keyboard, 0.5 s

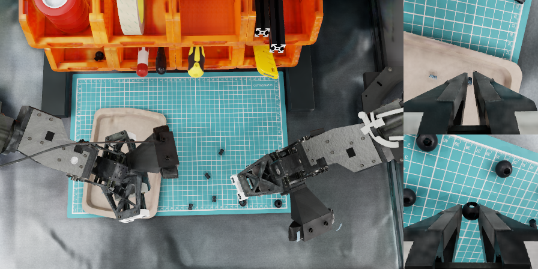R 132 763 50, -23 97 -13, -91 -26 -34, 13. L -84 752 45, 35 93 -10, 21 -19 -96, 2. Camera 800, 3 98 18, 100 -3 0

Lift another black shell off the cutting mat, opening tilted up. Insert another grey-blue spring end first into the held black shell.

R> a14 r4 w8 k9 e16 j8 x13 L> d21 r15 w23 e3 l20 x2
